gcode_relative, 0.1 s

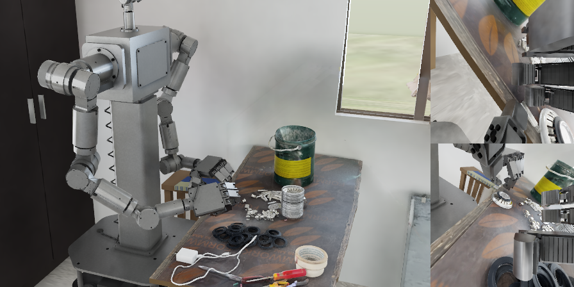R 367 -99 102, -28 80 -53, -96 -21 19, 79, tips -59 -48 147, -82 -138 145, -59 -159 143, -5 -90 64. L 320 137 16, 37 2 -93, 93 -11 36, 0, tips -57 97 112, -55 109 109, -22 99 91, -11 105 33. Camera 951 -1673 926, -33 88 -34, 94 35 0

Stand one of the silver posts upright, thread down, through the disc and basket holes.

T1 G91 G1 X0.0 Y0.0 Z0.0 A0.0 B0.0 C0.0 S81.0
T2 G91 G1 X1.1 Y1.0 Z5.2
